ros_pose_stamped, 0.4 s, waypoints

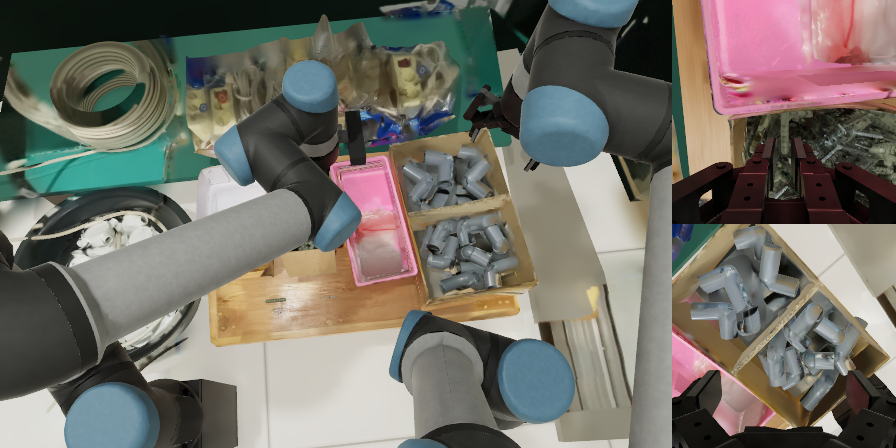R 335 -309 306, -1 0 -100, -65 -76 1, 85. L 403 -24 128, 0 0 -100, -100 0 0, 13. Camera -9 -24 933, 37 -2 -93, -10 -99 -1
right_pose: {position: {x: 0.3346, y: -0.3087, z: 0.3060}, orientation: {x: 0.938, y: -0.348, z: -0.006, w: 0.001}}
right_gripper: {position: 0.0849}
left_pose: {position: {x: 0.4034, y: -0.0237, z: 0.1275}, orientation: {x: 0.707, y: -0.707, z: -0.001, w: 0.000}}
left_gripper: {position: 0.0126}

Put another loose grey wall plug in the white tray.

right_pose: {position: {x: 0.3346, y: -0.3087, z: 0.3059}, orientation: {x: 0.938, y: -0.347, z: -0.006, w: 0.001}}
left_pose: {position: {x: 0.4019, y: -0.0244, z: 0.0914}, orientation: {x: 0.708, y: -0.706, z: -0.002, w: 0.001}}
